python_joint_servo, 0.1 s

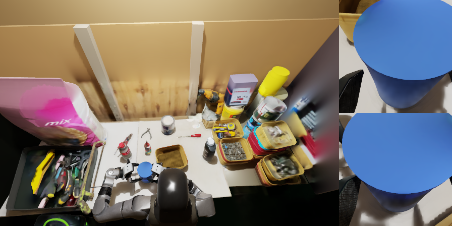R joints -32 -1 42 -31 5 72 23, 201 133 108, 24 83 -51, 96 -27 0, 82. L joints 12 76 2 2 -46 -12 -71, 200 197 113, 23 -84 -49, -96 -28 2, 82. Camera -86 24 1065, 62 0 -78, 1 -100 1
right.servo_j([-0.562, -0.011, 0.736, -0.534, 0.090, 1.259, 0.410])
right.gripper.move(0.082)
left.servo_j([0.207, 1.321, 0.041, 0.032, -0.808, -0.211, -1.243])
left.gripper.move(0.082)

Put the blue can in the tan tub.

right.servo_j([-0.600, 0.026, 0.718, -0.565, 0.101, 1.315, 0.426])
right.gripper.move(0.072)
left.servo_j([0.219, 1.347, 0.072, -0.004, -0.851, -0.196, -1.257])
left.gripper.move(0.072)
